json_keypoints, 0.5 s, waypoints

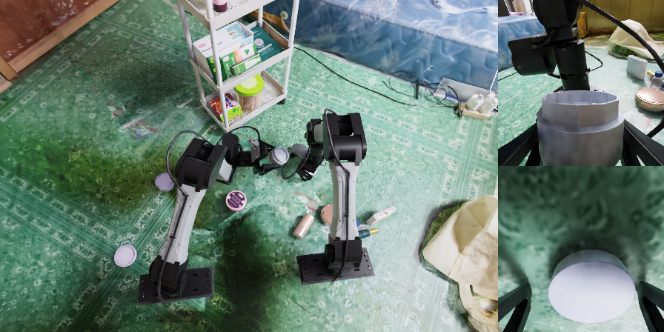R 403 -271 14, -3 0 -100, 76 -66 -2, 98. L 395 -123 163, -1 -99 -11, -99 2 -10, 64. Camera -114 14 1070, 47 -3 -88, -11 -99 -2
{"right": {"points": [406.9, -270.5, 134.1, 359.0, -232.1, 15.4, 448.0, -309.3, 13.0]}, "left": {"points": [395.4, -3.8, 175.3, 352.6, -122.3, 158.2, 436.5, -123.8, 166.9]}}

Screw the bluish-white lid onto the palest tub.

{"right": {"points": [410.2, -270.0, 134.8, 363.9, -231.7, 15.4, 452.8, -308.8, 14.2]}, "left": {"points": [395.4, -3.8, 175.4, 372.7, -122.7, 160.3, 416.5, -123.5, 164.8]}}
